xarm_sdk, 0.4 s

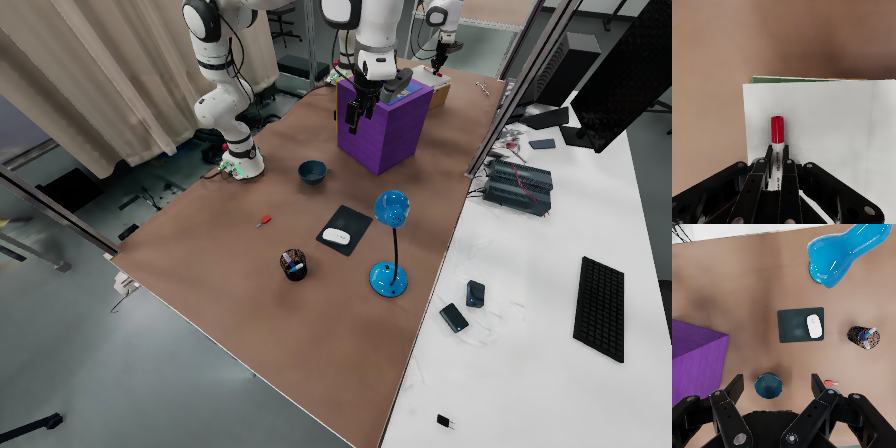R 588 -527 441, -9 3 -100, -8 -100 -2, 88. L 572 623 174, 1 -1 -100, -40 -91 0, 15. Camera 856 -1144 861, -29 51 -81, 87 49 -1
right.set_servo_cartesian([587.5, -526.8, 440.7, -178.8, 5.4, -4.6])
right.set_gripper_position(843)
left.set_servo_cartesian([572.0, 623.1, 174.4, 179.8, -0.5, -23.8])
left.set_gripper_position(146)

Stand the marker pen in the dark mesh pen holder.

right.set_servo_cartesian([551.1, -472.6, 455.1, -169.9, 5.0, -6.2])
right.set_gripper_position(476)
left.set_servo_cartesian([568.4, 618.5, 232.6, 179.7, 0.4, -21.9])
left.set_gripper_position(0)
